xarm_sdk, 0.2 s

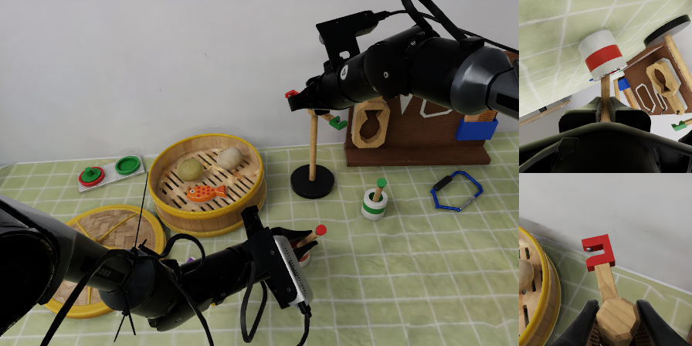R 530 -53 201, 70 31 -65, 41 -91 0, 19. L 343 -22 75, 52 -80 -31, 82 36 43, 9. Camera 18 20 539, 71 4 -70, -1 -100 -7
right.set_servo_cartesian([530.3, -52.8, 201.1, 179.8, -49.6, 24.2])
right.set_gripper_position(160)
left.set_servo_cartesian([342.8, -22.0, 74.8, 125.6, 57.8, 64.1])
left.set_gripper_position(79)

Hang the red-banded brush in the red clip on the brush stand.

right.set_servo_cartesian([529.9, -52.6, 200.4, 179.4, -49.4, 35.4])
right.set_gripper_position(44)
left.set_servo_cartesian([340.4, -27.9, 111.5, 125.6, 58.8, 64.1])
left.set_gripper_position(0)
